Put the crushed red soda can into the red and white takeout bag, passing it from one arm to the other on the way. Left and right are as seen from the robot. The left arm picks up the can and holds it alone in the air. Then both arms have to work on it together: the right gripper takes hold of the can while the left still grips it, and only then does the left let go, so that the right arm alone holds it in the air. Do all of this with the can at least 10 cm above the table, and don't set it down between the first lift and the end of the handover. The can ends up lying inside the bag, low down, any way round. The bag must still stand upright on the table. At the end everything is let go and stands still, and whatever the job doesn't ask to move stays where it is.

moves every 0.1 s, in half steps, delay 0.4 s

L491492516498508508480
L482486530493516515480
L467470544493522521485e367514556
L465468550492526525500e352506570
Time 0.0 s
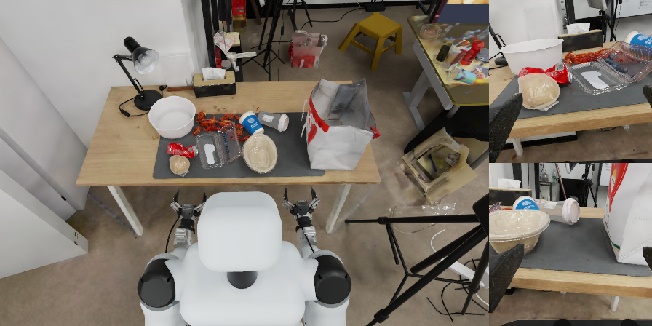C556 R550769408497505600600494503101e557765241 L441770406501506600600506499101e436766240

L464468554493528527500
L460474554492528525500
L456480553492526527500
L455480555492526527500
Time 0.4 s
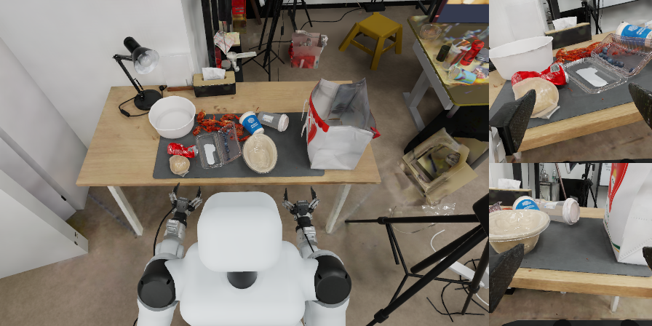C556 R550769408497505600600494503101e557765241 L438769412514513598598515484081e420768247

L458486554492526525500
L455486555492526525500
L458492554490526526500
L458492554490526526500
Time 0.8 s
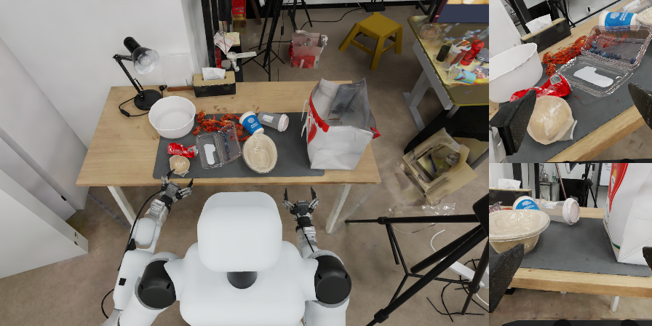C556 R550769408497505600600494503101e557765241 L432765422532524592587530462081e395765264

L463498551490526524500
L460500552490526524500
L462504553490526524500
L460504554490526524500
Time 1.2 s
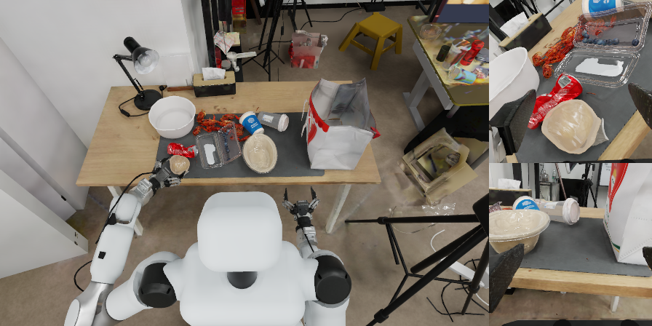C556 R550769408497505600600494503101e557765241 L425763432544538581570541442081e376755283

L461506551488526524500
L460504554490526524500
L463504556491526522500
L468506555491526522500
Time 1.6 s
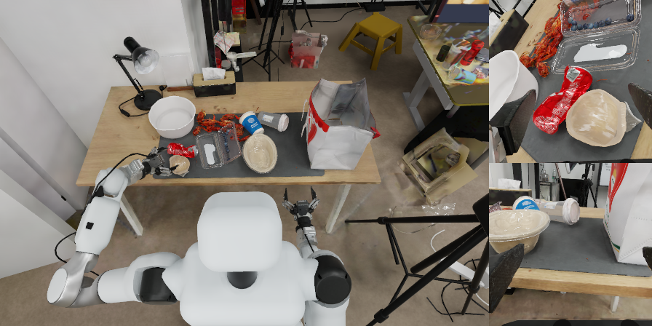C556 R550769408497505600600494503101e557765241 L419763441552552568548547426081e366742302

L468508555491526522500
L468508553491526522500
L470512547491522520500e529446595
L475510540493518517500e524440577
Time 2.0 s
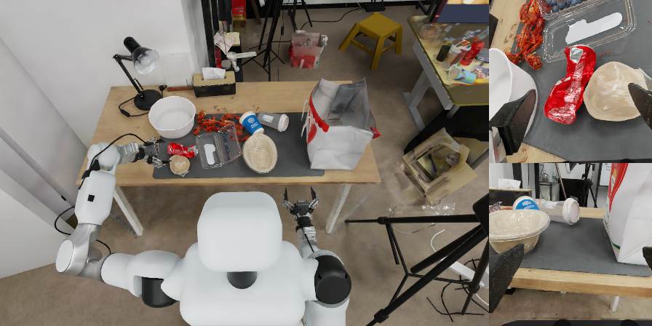C556 R550769408497505600600494503101e557765241 L412766450554567551522547415081e368737324

L474514529491514514500
L486506519496508507500
L489506515496506505500
L488510513496508507500e510460528
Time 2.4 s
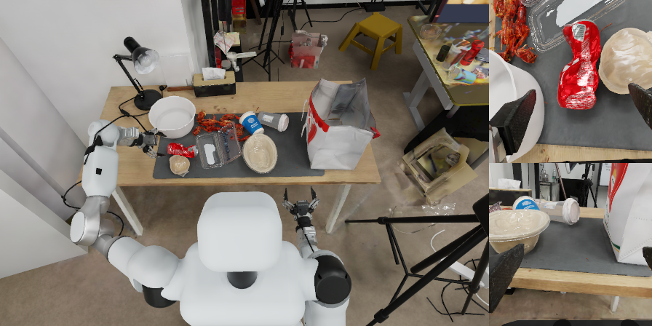C556 R550769408497505600600494503101e557765241 L407769459551578537498544410081e375731344

L493508515496508507500e508456528
L484510510497506510500
L490508512498506508500
L493508510496506507500
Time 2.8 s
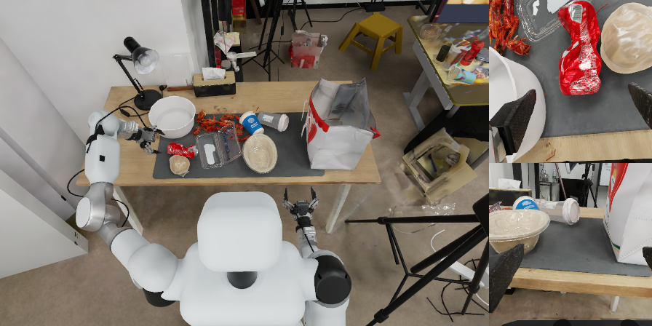C556 R550769408497505600600494503101e557765241 L404771463548582530489540409081e379725353

L492506512496506505500e518464529
L491504508499504504500
L491504501
hold
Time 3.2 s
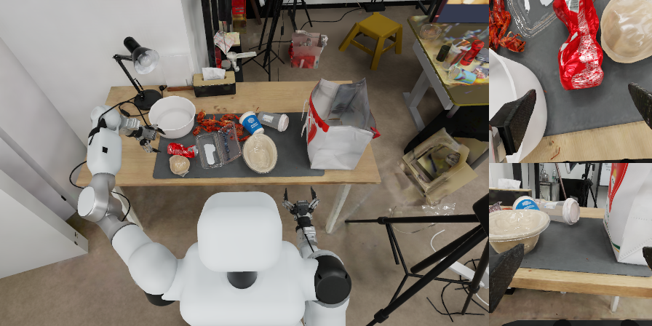C556 R550769408497505600600494503101e557765241 L402773465545585526482537409081e382719358

hold
hold
L506524506
L515548511497498501500
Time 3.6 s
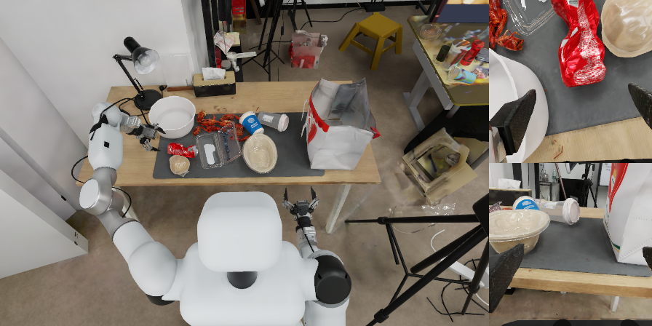C556 R550769408497505600600494503101e557765241 L401773466544586524479536409081e384715361

L520560509
L518550508
L513540506500498500500e505500504
L508524502e498492499
L501520498
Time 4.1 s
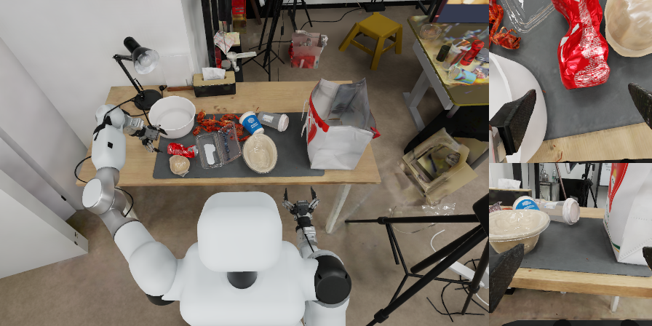C556 R550769408497505600600494503101e557765241 L403779468544587524479536409081e385717362

L505514506
L507518504
L506520502
L506518502
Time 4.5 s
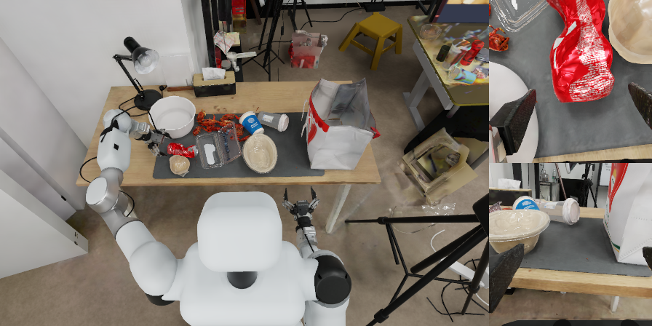C556 R550769408497505600600494503101e557765241 L406786469544587524480536409081e386718363

L506516502
L508516502e505492506
L504514501e503488505
L498508499497500501460
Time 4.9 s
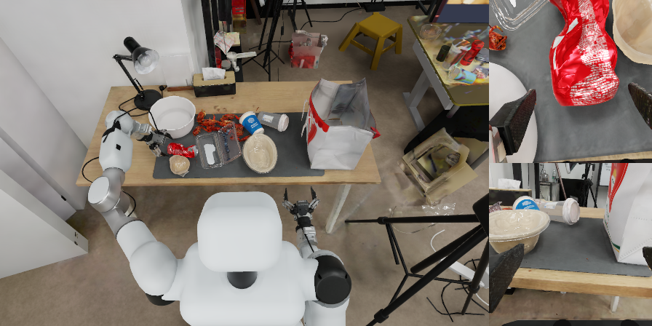C556 R550769408497505600600494503101e557765241 L407788470543587525480536409081e387718363

L500500500500500500460
L502498501500500500460
L500500500500500500460
L500502500500500500460
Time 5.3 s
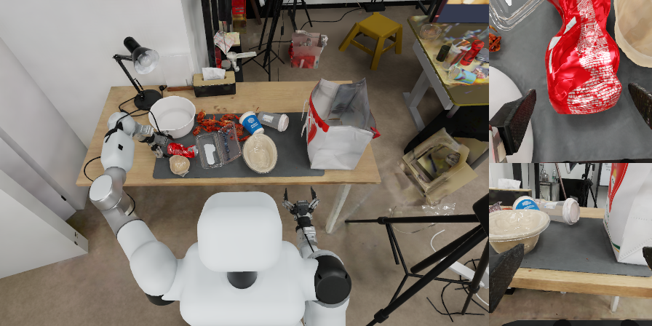C556 R550769408497505600600494503101e557765241 L408791470544587524481535409075e388718364

L502500501500500500460
hold
hold
hold
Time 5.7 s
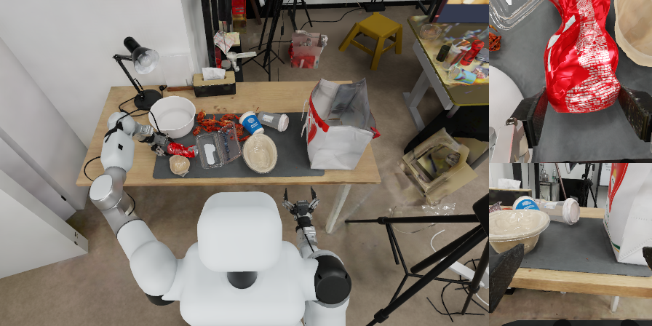C556 R550769408497505600600494503101e557766241 L408791470544587524481535409059e388717364

hold
R492488506505496491500 L501476503501496498490
R484476512509492480500 L502450507502492494490
R478468516510490474500e586506525 L513432504503488490490
R474466517513488473500e605502533 L524428497504484489490
R475476511510490480500 L525450493504492493490
R482478511508492482500 L534458486504494493490
R479474514509490478500e557502531 L545454478503488490490
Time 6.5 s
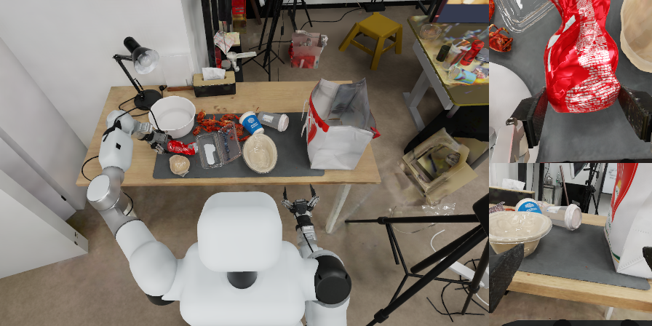C556 R549766409494501600599484506101e561766243 L408786471545586526486536408059e386716362

R481474513510492480500e559500531 L540458479502490492490e463484459
R479474512509492480500 L548460475504492493490e468484463
R479474512509490478500 L549460471502488492490
R481472513510490480500 L549462471502490492490
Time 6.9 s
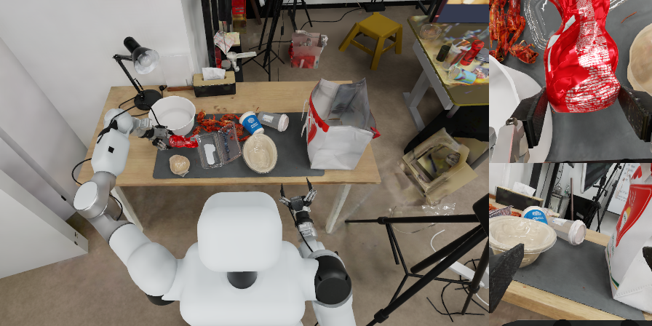C556 R544760412487495599594468511101e574767248 L414775469547582532497538408059e378715355

R483470514511492478500 L553462473504492493490
R483470515512492476500 L555460471503490490490
R485474514509492480500 L549464471502492492490
R483470515510490474500 L543468476502492492490
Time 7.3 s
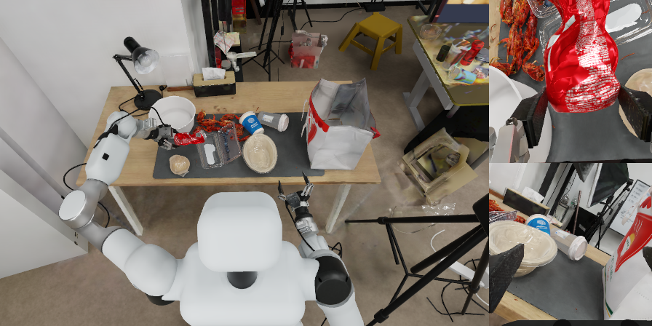C556 R540755414480491598587453514101e584767254 L422767465548579538509539408059e371713347

R477462518514488469500 L540466479502490492490
R475456519517488468500 L540466479504490493490
R475456519517488468500 L542464480504492493490
R474456521515488467500 L543466478502492492490
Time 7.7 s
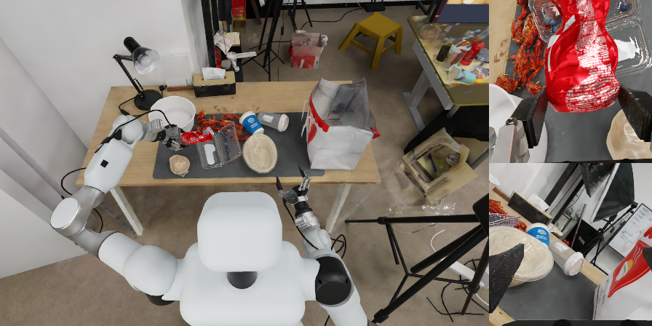C556 R536750417472488595577438515101e590768260 L432760460550575544518540410059e368712341

R476456522515488467500 L542466480502490492490
R477454520517486468500 L540466479502490492490
R475456519517486468500 L540466479502490492490
R476458522517488468500 L540466479504490493490
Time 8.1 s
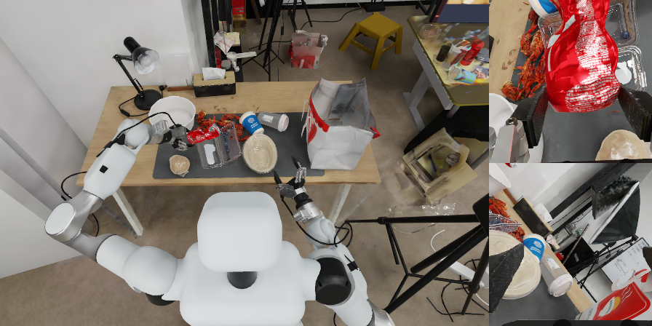C556 R530742420460487591559420514101e599767271 L440753457550572549528540413059e366712337

R475456519517488468500 L542466480504492493490
R475458519515488467500 L541466477502492492490
R475458519515488467500 L540466479502490492490
R472456521517486468500 L540466479502490494490
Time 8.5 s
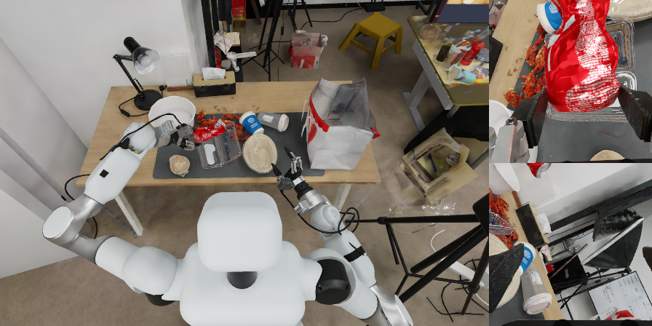C556 R525734424449488585537408510101e608764283 L448747453549568554537540416059e365713335

R472458521517486468500 L542466480502492492490
R476458522517488468500 L535466482503490497490
R474456521517488468500 L536468480503490497490e497424497
R474456521517488468500 L536466480505490497490
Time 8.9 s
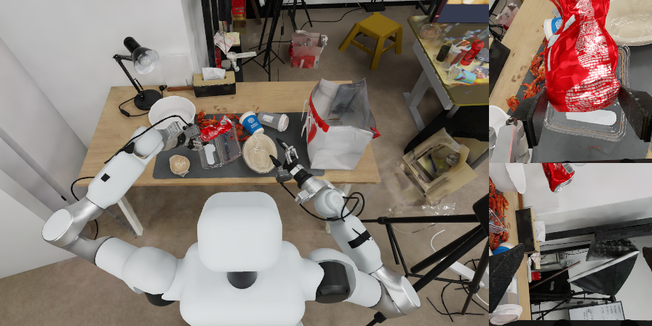C556 R519726428439493579513401502101e615759297 L457740449549564559546538420059e365712335

R476456522517488468500 L536466480504490495490
R476456522515488467500 L543464478504492495490
R476454522517488468500 L545462478504490493490
R482462517514490477500 L538468480502492494490
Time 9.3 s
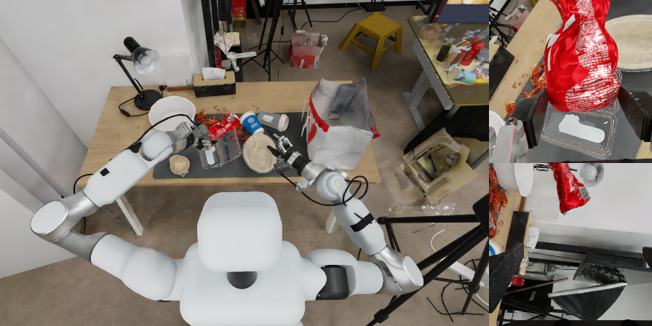C556 R514719431430501572490401491101e619753313 L465734446547561564555537425059e364698335

R488476511509494486500 L530476484503496497490e508466507
R491486508505496491500 L520480490503496499490
R494490506502498492500 L518484491501496498490
R496492505502498492500 L514486494
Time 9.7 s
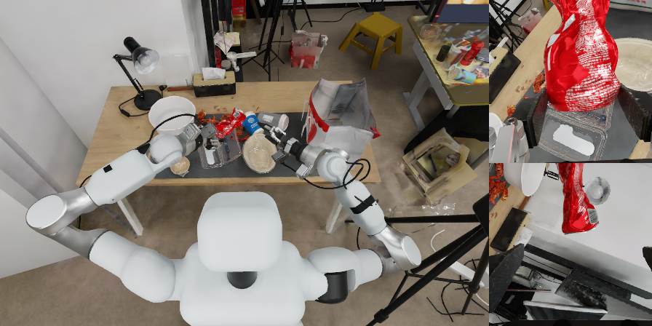C556 R509711435425510566469407479101e619747327 L473727442545558568562535430059e365690336

R495492503504498495500 L513486493503498499490e507466498
R494494505502498494500 L512486495e508458494
R492496504502498494500 L510488495503498499490
R494492505504498495500 L509488497
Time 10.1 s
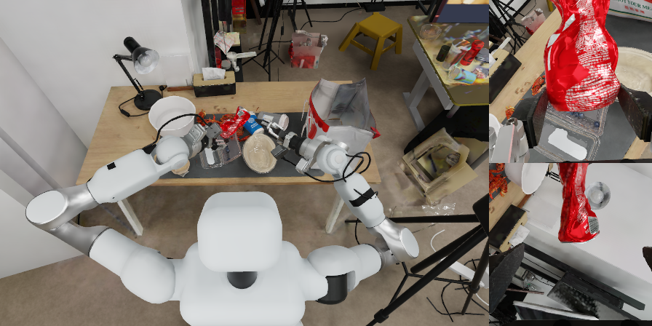C556 R507708437425513564463411475101e618745333 L477724440543557570565534432059e367685337

R497496501 L508492496e505478497
L503494499e504480495
hold
hold
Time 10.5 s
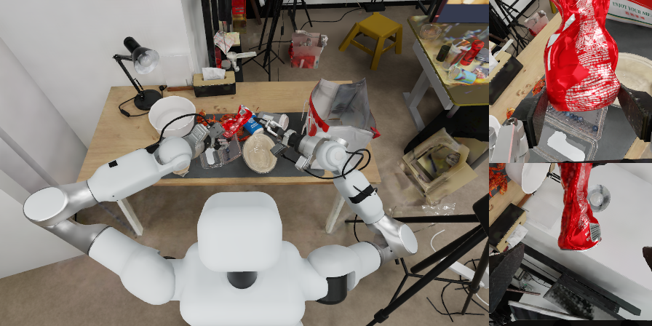C556 R506707437424515563460413472101e618744336 L479722439543555571567534434059e368680337

hold
hold
hold
hold
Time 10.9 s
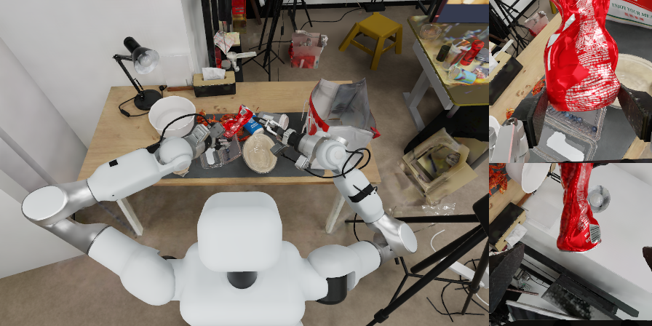C556 R506706437424515563459413472101e617743337 L480721439543555572567534434059e369678337

hold
R477506518499498502500
R455508536
R450510539497496501478
R460506533499498502478
R469504530500500500485
R481502515
R486500512
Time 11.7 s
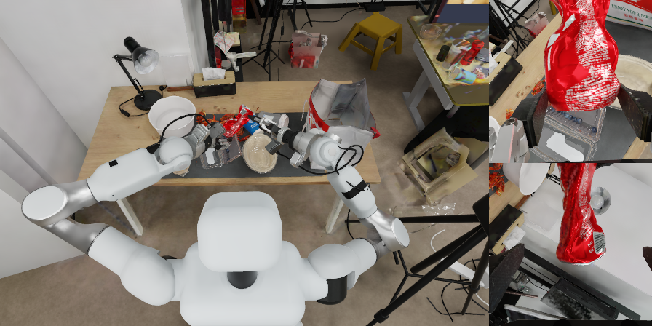C556 R500708442423515562460413472098e613745342 L480721439543555572567534434059e369678337

R485502514
R483504514
R488502513
R488502511
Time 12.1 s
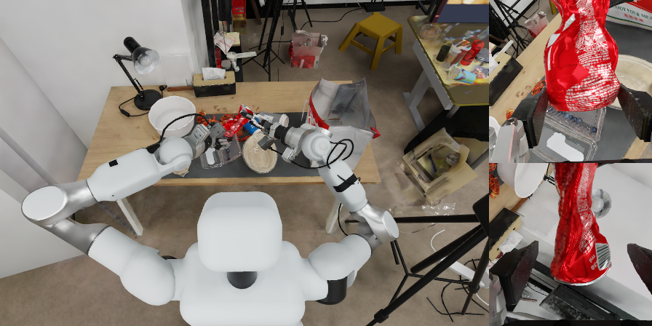C556 R495709446423515562460413472080e607747348 L480721439543555572567534434059e369678337

R488500511e497494510
R488500511e497492510
R491500510
R494500506500500500460
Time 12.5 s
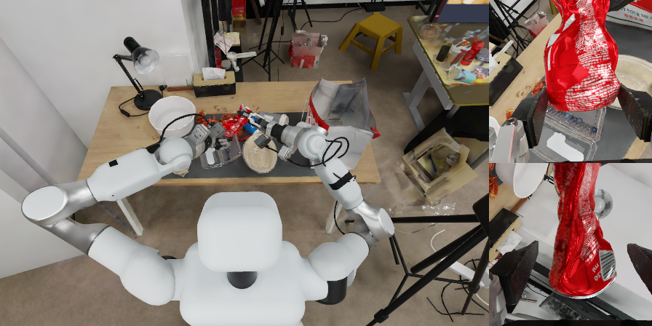C556 R492709449423516561460413472080e605747351 L480721439543555572567534434059e369678337

R497498501499500502460
R500498500501500503460
R500498500502500501460
R500500500500500500460
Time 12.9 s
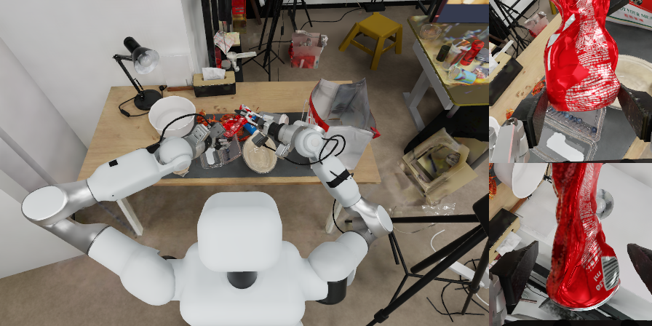C556 R490710450423516562460413472075e604746353 L480721439543555572567534434059e369678337

R500498500500500500460
hold
hold
hold
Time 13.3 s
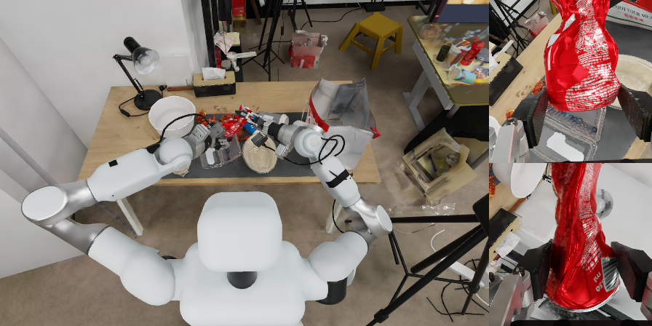C556 R490710451423515562460413471054e603747353 L480721439543555572567534434059e368678337

hold
L502500501500498500526
L502500501500498500526
L500500500500500500522
L500500500500500500507
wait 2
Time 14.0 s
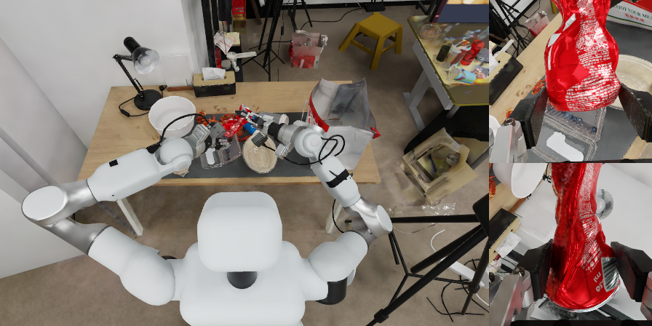C556 R490710451423515562460413471054e603746353 L480721439542555572567534434070e369678337

hold
R522480505497504501490 L496490486
R545460510495508503490 L494482473
R558448514492518504490 L492472466
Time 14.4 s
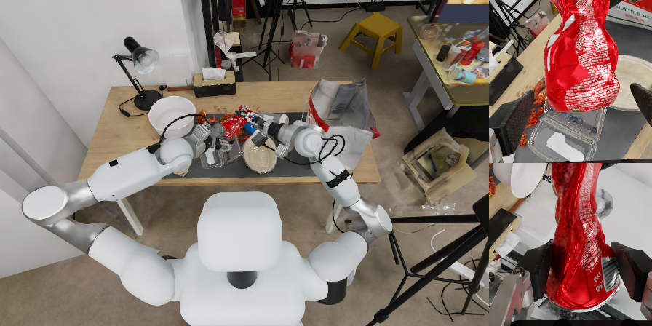C556 R490710451423515562460413471054e604746353 L480721439543555572567534434084e369678337

R557448512488524505490 L491470462e490474459
R535462503491516501490 L494476473e495466463
R532464504491518501490 L491476470
R539466508486526504490 L487474460
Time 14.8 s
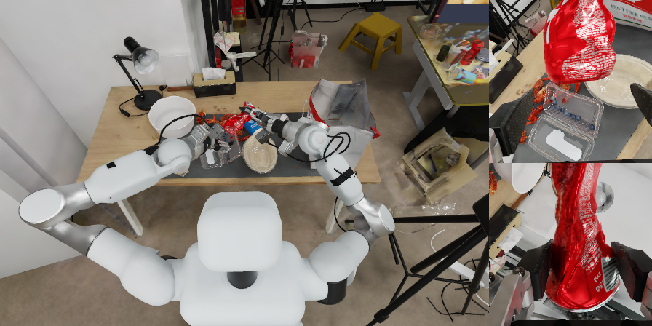C556 R495705452425516565460411477054e605744353 L479719435542555572568533434084e368678335

R538456506486528506490 L487468454
R532458504486528506490 L489462455e490488453
R530462503486526506490 L489464455e493472443
R529466503486526506490 L487466456
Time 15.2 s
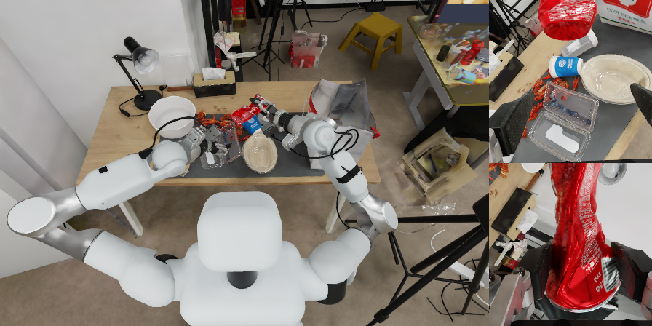C556 R505698454436522574459409492054e606739356 L477714428542555572568533434084e366674328

R516480503491516501490 L491478474
R500492500 L496492492
L498504499
R501504503 L498504499
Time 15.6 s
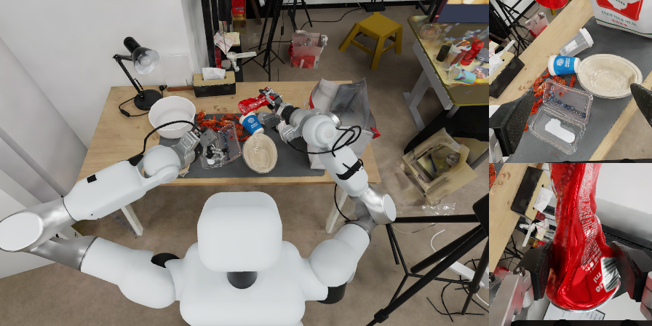C556 R513691456452529583464407511053e604734361 L475707419543555572567533434084e364672319

R501504503
hold
hold
hold
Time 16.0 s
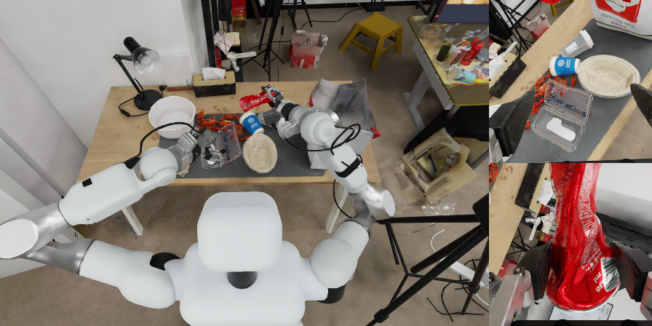C556 R514688456455530584465408515053e603731364 L474705417543555572567534434084e363670315

hold
R520500504496508501490
R541500509491516501490
R556494514492522499490
R566496517490524499490e534446492
R566496517487524500490e540436486
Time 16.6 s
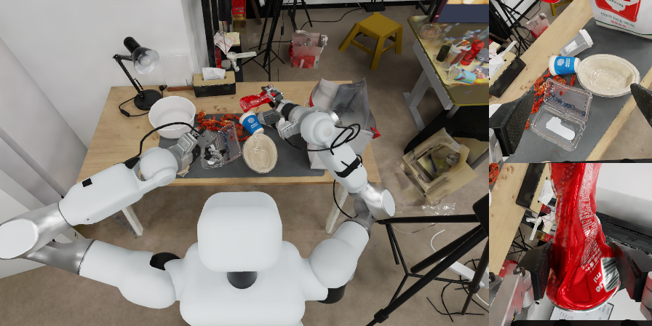C556 R514689456456531584465408516053e603730364 L474705417543555572567534434084e363670315

R574494519490524499490
R566496517490522499490
R570500518490522499490e525452487
R568498517490520499490e529446482
